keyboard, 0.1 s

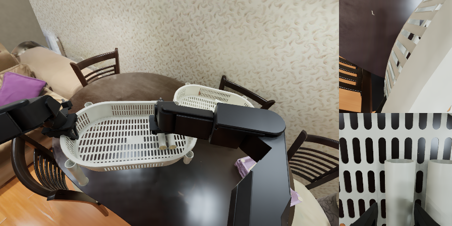R 36 536 399, 0 99 17, 99 -2 14, 37. L -291 537 345, 29 96 4, 95 -29 14, 11. Camera 776, 10 71 69, 99 -14 0

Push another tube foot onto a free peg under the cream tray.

R> f1 w1 L> x11
